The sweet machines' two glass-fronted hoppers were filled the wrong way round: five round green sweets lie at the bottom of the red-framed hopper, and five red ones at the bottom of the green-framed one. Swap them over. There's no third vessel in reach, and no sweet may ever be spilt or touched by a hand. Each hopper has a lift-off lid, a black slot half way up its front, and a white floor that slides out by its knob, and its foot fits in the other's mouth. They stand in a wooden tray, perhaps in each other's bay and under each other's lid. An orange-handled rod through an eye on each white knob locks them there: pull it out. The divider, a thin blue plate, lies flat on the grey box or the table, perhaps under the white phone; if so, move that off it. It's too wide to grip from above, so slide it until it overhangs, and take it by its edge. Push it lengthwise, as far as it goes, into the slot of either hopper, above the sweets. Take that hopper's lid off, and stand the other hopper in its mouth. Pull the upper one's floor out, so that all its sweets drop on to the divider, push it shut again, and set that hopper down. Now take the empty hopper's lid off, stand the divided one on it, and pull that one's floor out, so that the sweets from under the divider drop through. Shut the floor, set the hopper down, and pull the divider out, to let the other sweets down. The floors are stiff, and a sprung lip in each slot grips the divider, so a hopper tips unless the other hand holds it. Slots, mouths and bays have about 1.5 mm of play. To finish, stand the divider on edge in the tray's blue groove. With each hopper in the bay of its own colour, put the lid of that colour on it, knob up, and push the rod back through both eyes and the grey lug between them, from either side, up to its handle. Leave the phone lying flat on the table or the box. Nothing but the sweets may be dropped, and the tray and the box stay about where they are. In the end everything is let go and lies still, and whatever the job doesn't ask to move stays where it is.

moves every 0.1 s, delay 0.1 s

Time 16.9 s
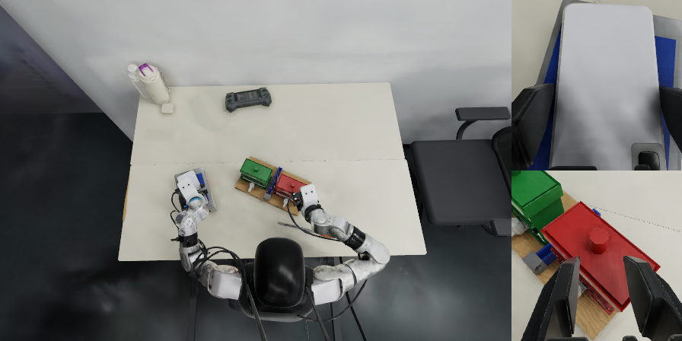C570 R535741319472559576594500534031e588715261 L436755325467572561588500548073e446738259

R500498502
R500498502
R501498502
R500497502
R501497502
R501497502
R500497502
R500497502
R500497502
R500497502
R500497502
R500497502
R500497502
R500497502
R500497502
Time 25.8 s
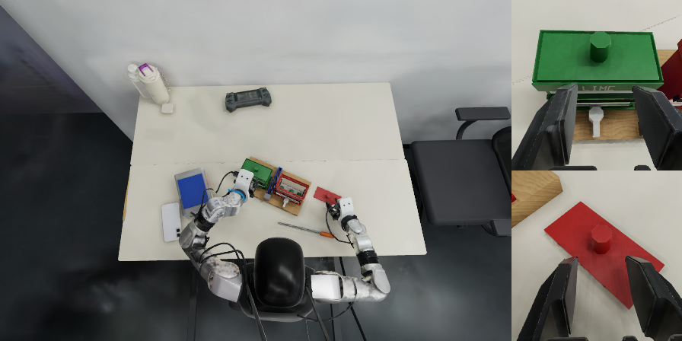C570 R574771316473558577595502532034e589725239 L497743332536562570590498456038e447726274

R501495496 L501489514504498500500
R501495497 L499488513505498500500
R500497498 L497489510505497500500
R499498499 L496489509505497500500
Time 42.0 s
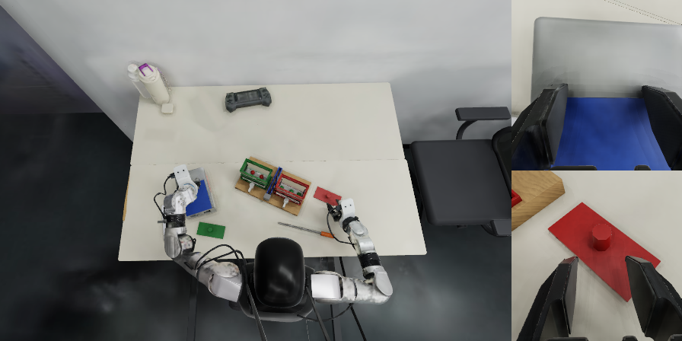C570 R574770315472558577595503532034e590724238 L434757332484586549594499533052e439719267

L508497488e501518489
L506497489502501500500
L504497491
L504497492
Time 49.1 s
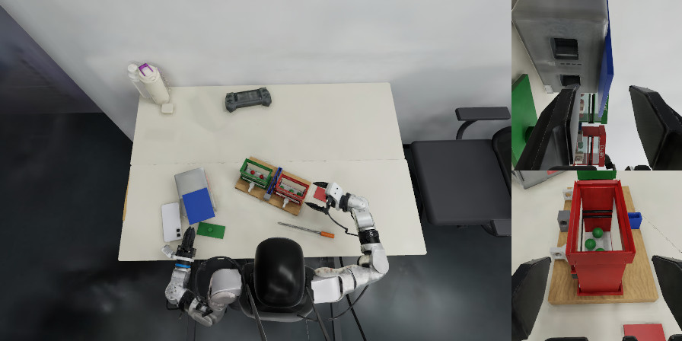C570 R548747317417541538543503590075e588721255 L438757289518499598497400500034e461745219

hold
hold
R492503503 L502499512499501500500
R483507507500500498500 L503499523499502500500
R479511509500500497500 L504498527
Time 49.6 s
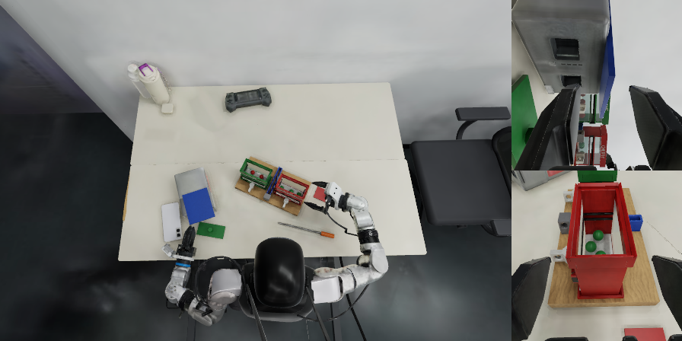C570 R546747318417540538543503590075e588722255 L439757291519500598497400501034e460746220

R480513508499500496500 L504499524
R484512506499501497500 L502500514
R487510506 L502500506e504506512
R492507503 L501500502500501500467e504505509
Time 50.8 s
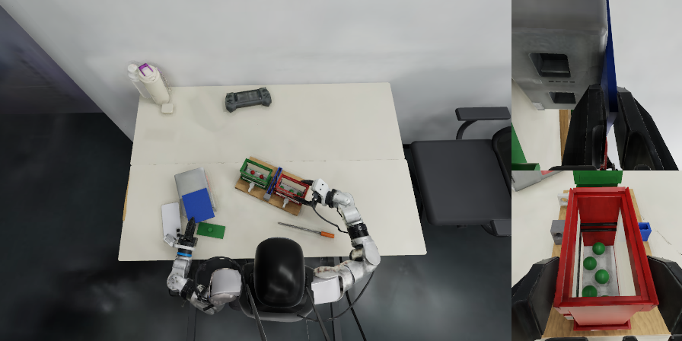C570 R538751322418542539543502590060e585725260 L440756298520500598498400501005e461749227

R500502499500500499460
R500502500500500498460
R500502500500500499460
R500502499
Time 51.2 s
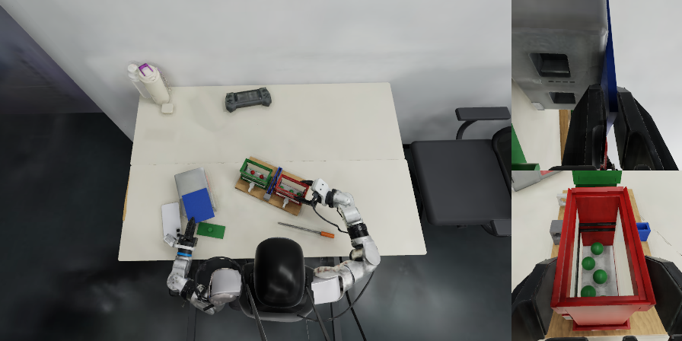C570 R538751322418542539544502590058e585725260 L440756298519500598498400501005e461749227

R500502499
R500502499
R500502499
R500502499 L500493500501501505496
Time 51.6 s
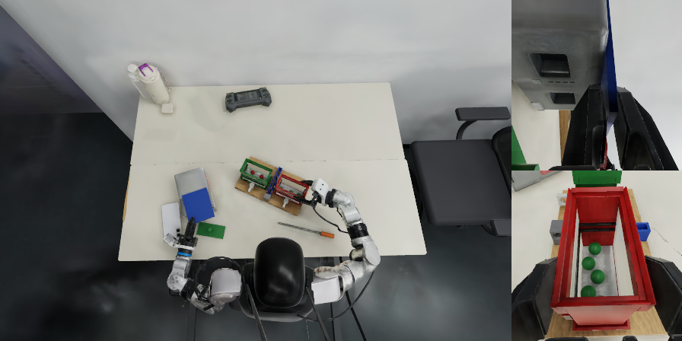C570 R538751322418542539544502590058e585725260 L440756299519500598498400501005e461749227

R500502499 L500484500502501510496
R500502499 L510477496506502515496
R500502499 L518473493511504517496
L528476489512507516496
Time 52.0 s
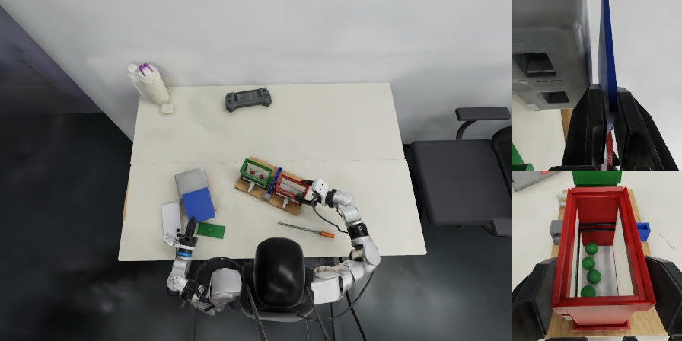C570 R538751322418542539544502590058e585725260 L442752298521500598509400498005e462749225

L534480487511510514496
L530485489509509510496
L532487490505510508496
L536487489503512507496
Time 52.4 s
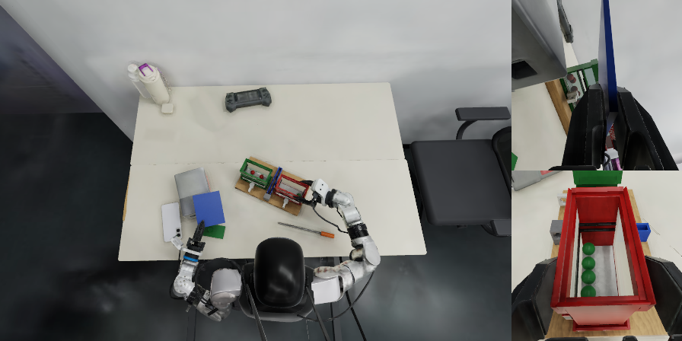C570 R538751322418542539543502590058e585725260 L452747293531493595523404486005e467748221

L537486489502513506496
L539486490499514505496
L541487489497515503496e497488481
L536488490497514502496e494487481
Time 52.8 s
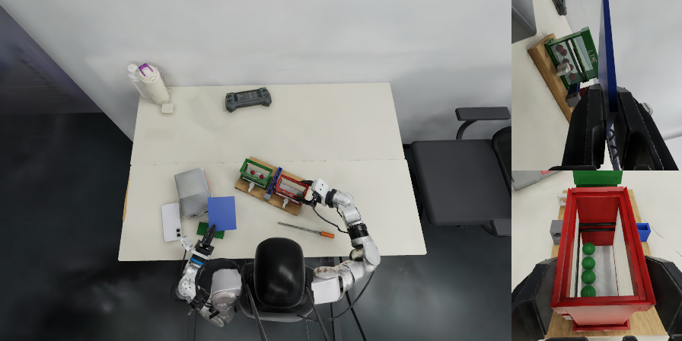C570 R538751322418542539543502590058e585725260 L464744289544498590528405484005e469747217

L537490492495514500496
L539490493493514499496
L531491494495512498496
L532493495494512497496e477476483
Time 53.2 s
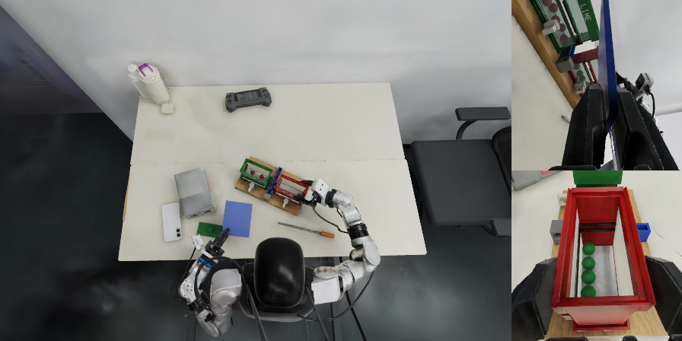C570 R538751322418542539543502590058e585725260 L476742286558508581529405489005e466741212

L536497496491512497496e454454479
L531497497493509496496
L532496502496506492496
L534500504496505491496e494506509
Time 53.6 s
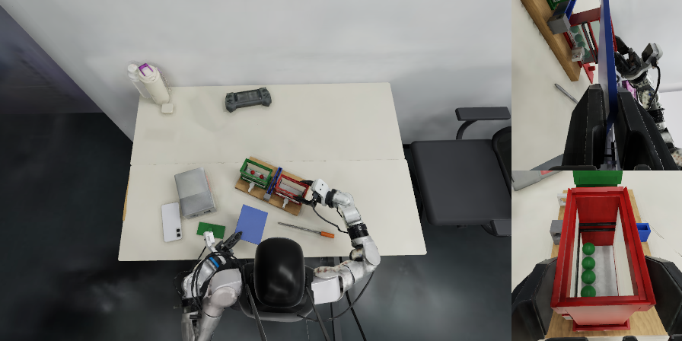C570 R538751322418542539543502590058e585725260 L487743283569517570529404495005e454731208

L536505500494508493496
L535509502496506490496
L536515504499504489496
L525513503499502491496
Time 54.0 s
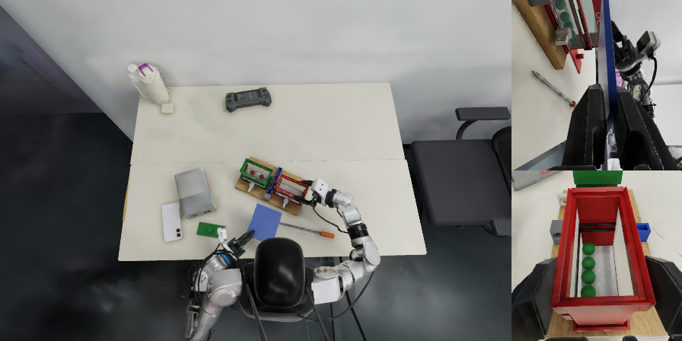C570 R538751322418542539543502590058e585725260 L499745285575514565519402498005e455735211

L522515503501501491496
L521515505503500490496
L518513506503499491496
L513512506501500494496
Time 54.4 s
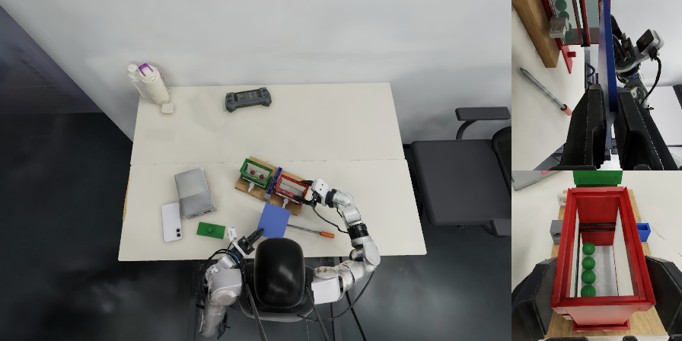C570 R538751322418542539543502590058e585725260 L506750287575505566509400497005e462742214

L510509508499501495496
L509507510499501495496
L507504506499501496496
L506503505499500496496
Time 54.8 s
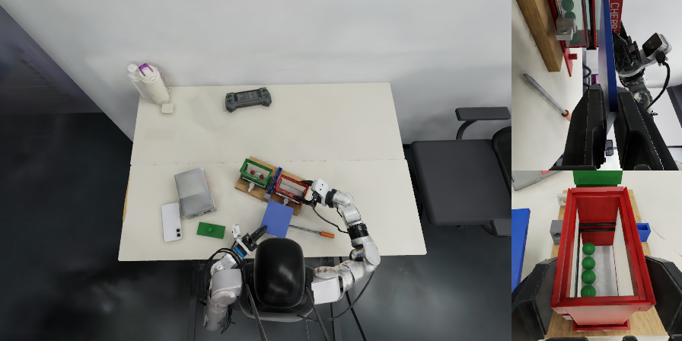C570 R538751322418542539543502590058e585725260 L509754290575503566505400498005e464745217

L506502505499500497496
L506502506499501497496
L506502505499501497496
L506502505499501496496
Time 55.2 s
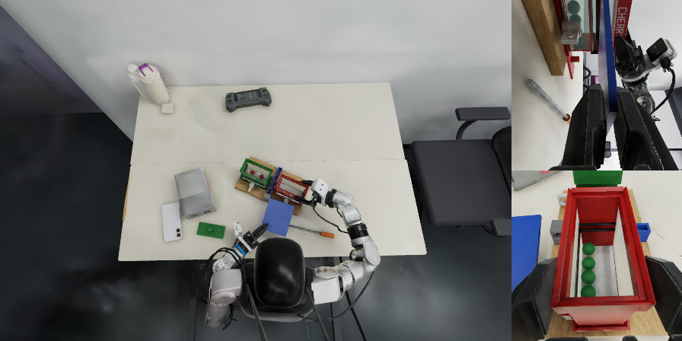C570 R538751322418542539543502590058e585725260 L510756292575503566504400500005e465747219

L506501505499501496496
L505499503499501496496
L504497500500500497496
L504496499
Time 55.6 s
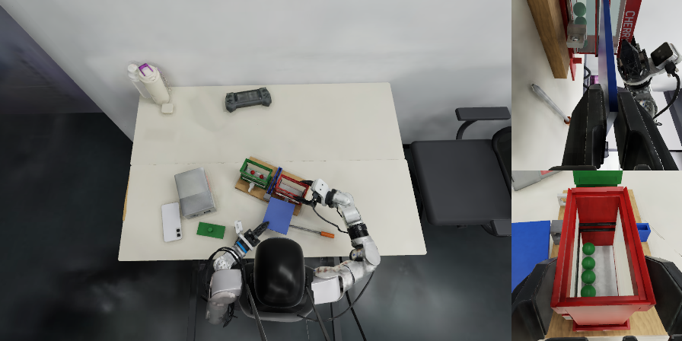C570 R538751322418542539543502590058e585725260 L511758294575504566502400503005e466748221

L503496499
L503496499
L503496499
L504496499
L504496499
L503496499
L503496499
L503496499
L504495499501501498496
L504495499501501498496
L503496499
L503495499
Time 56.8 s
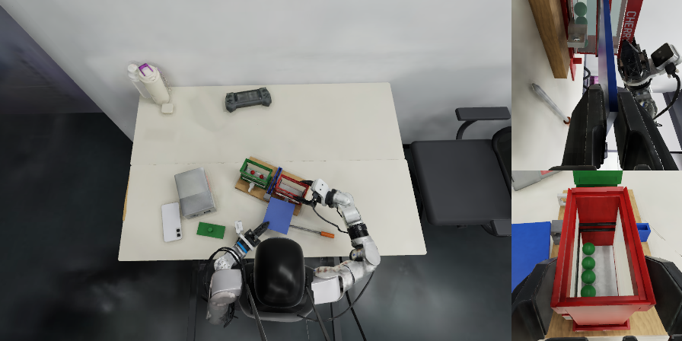C570 R538751322418542539543502590058e585725260 L511758294575504566502400503005e466748221

L502495499
L502495499
L502496499
L502496500
L502496499
L502496499
L503496499
L503496499
L502496499
L502496499
L504498501502501498496
L505499504503500498496
L505501503
L504502503503500500496
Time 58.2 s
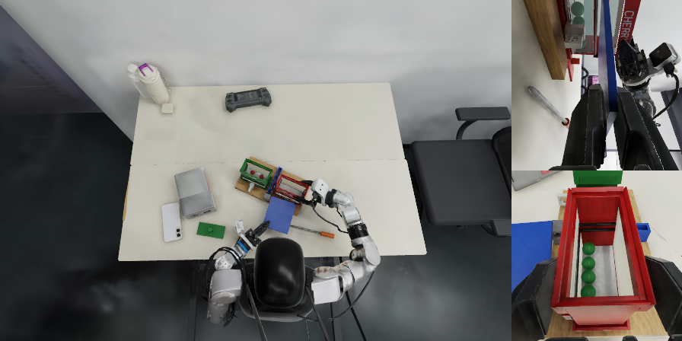C570 R538751322418542539543502590058e585725260 L512758295575502566501400502005e466748222

L505502504503500500496
L505500504
L504499502
L503498500
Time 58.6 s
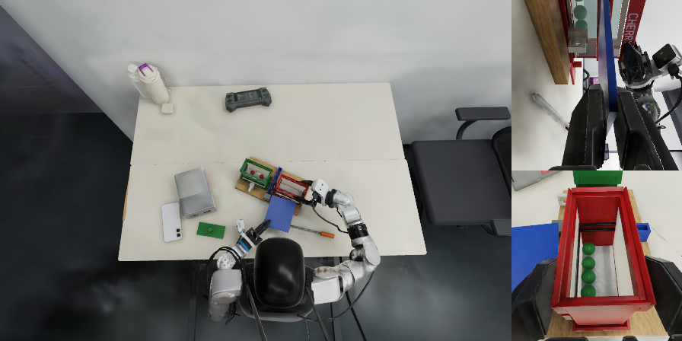C570 R538751322418542539543502590058e585725260 L513759296575501567502400500005e467749223

L503498500
L503497500
L503497500
L503497499
L503497500
L502497500
L502497500
L502497499
L503497499
L503497499
L502497500
L502497500
L502497499
L503497499
L503497499
L502497500
L502497500
L502497499
L503497499
L503497499
L502497500
L502497499
L502497499
L504497501
L505497503
L506497506
L506498506
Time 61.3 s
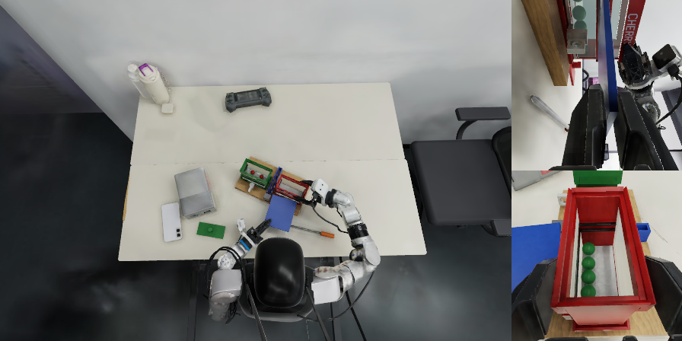C570 R538751322418542539543501590058e585725260 L513759297575501567502400499005e468749223

L506498506
L506498506
L506499507
L506499507
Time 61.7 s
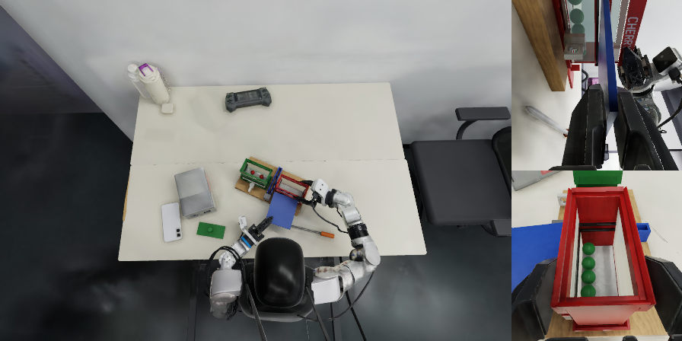C570 R538751322418542539543501590058e585725260 L515758299575500566501400499005e469750226

L506499508
L506499509
L506499509501501499496
L500500500500500500496
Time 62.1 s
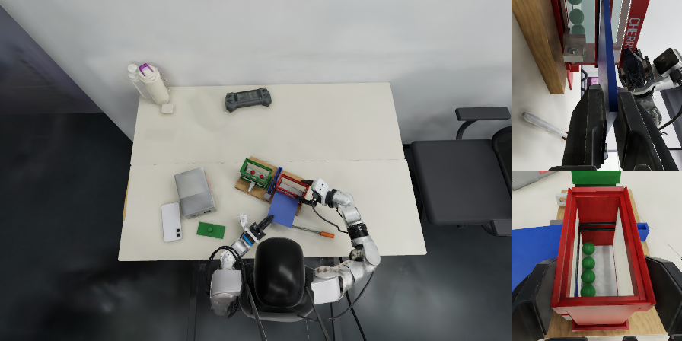C570 R538751323419542540544501590058e585725260 L516759301575500566501400499005e469751227

L500500500500500500496
hold
hold
hold
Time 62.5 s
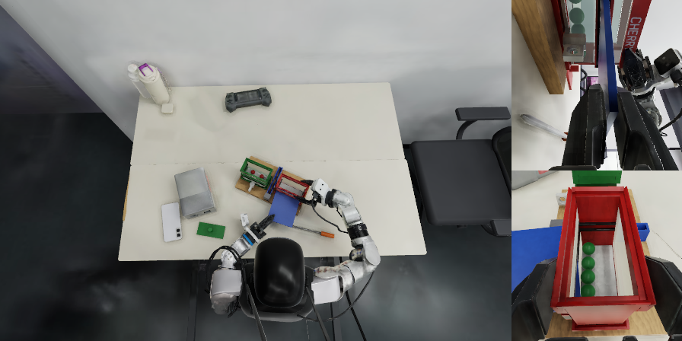C570 R538751323419542540544501590058e585725260 L516759301575500566500400499005e469751228

hold
hold
L500499502500502501496
L500499504499504501496
L500499506499505501496
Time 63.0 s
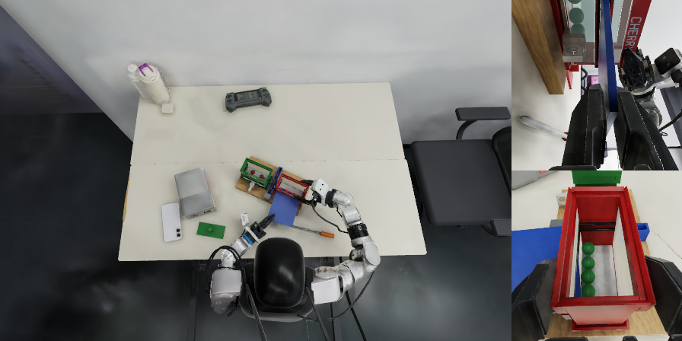C570 R538751323419542540544501590058e585725260 L516758301576500564501400499005e469751229

L500500507499504500496
L501500507500503500496
L501500507500503500496
L500500505
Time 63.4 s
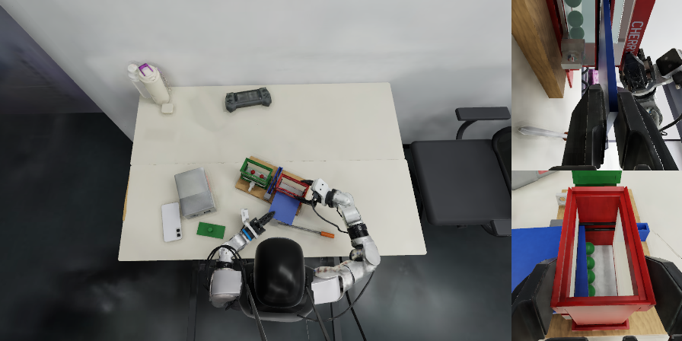C570 R538751323419542540544501590058e585725260 L517758304579501561502400499005e467752233

L501500506
L502500507500502500496
L502500508
L502500507e506502509
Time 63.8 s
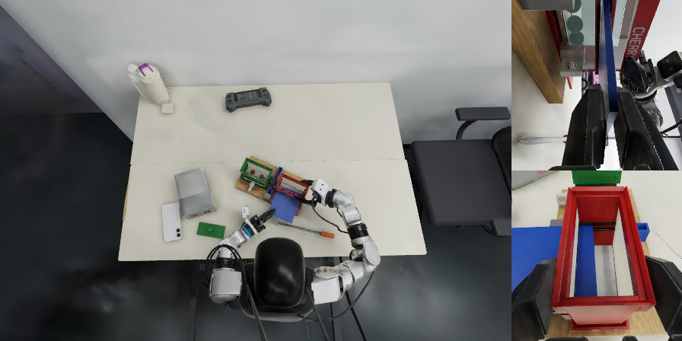C570 R538751323419542540544501590058e585725260 L517758306581501559502400499005e467753237

L502500507500501500496e507502509
L502501508500502500496
L502501507
L502501507
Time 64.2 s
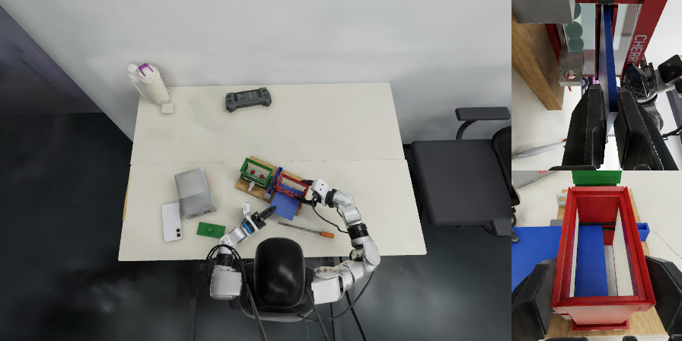C570 R538751323419542540544501590058e585725260 L518758309582501558501400499005e468753240

L502500507
L503500508
L503500508
L503501509
